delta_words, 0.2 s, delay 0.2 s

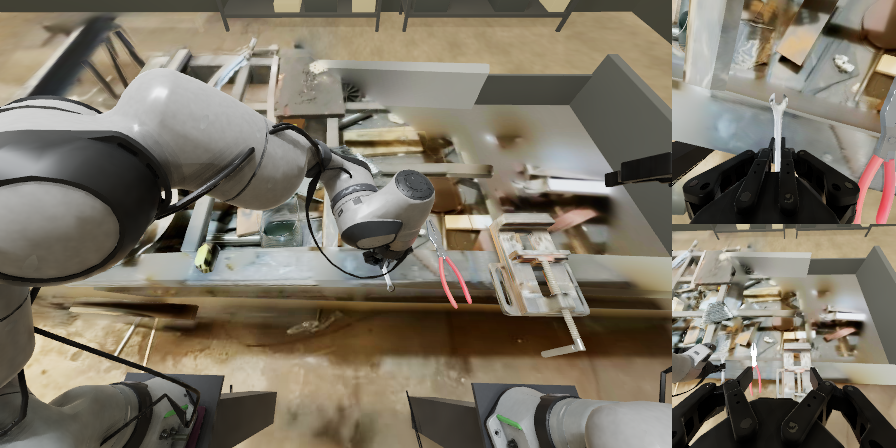R 465 325 271, 3 88 48, 100 -2 -3, 88. L 126 700 291, 0 100 1, 97 0 23, 12. Camera 715, -1 86 52, 100 1 0

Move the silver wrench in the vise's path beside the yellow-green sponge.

L left 27 up 32 away 2 cw 1 close 12
